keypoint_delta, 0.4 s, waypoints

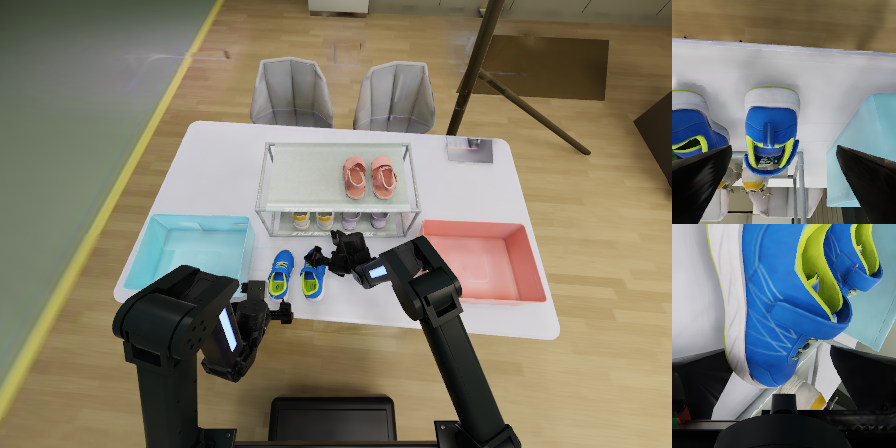R -64 815 276, -76 60 26, -62 -78 0, 83. L -195 775 144, 1 78 63, -100 1 1, 83. Camera 859, 0 89 45, 100 0 0

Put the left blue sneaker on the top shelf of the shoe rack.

R540421474581512546527565507 L500500500496500500505500500
